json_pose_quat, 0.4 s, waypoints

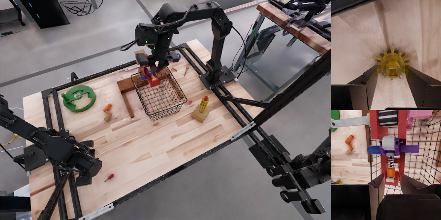R 23 -89 246, 3 27 -96, -3 -96 -27, 20. L -177 329 30, -1 1 -100, 95 -30 -1, 39. Camera -445 102 774, 44 -23 -87, -46 -89 1
{"right": {"position": [0.023, -0.089, 0.246], "rotation": [0.134, -0.991, 0.017, -0.015], "gripper": 0.020}, "left": {"position": [-0.177, 0.329, 0.030], "rotation": [0.004, -0.806, -0.592, 0.002], "gripper": 0.039}}

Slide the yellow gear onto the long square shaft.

{"right": {"rotation": [0.134, -0.991, 0.016, -0.015], "gripper": 0.019}, "left": {"position": [-0.176, 0.330, 0.030], "gripper": 0.000}}
